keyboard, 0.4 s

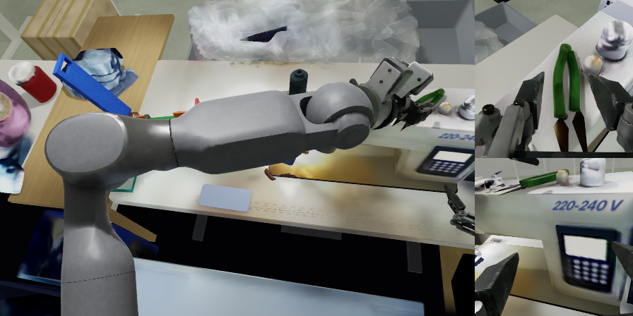R 356 649 239, -17 27 95, 99 1 17, 88. L 288 587 404, 69 56 45, 55 0 -84, 43. Camera 870, -15 88 45, 99 16 0

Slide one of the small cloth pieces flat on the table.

L> a51 r22 s31 k1 q1 j1
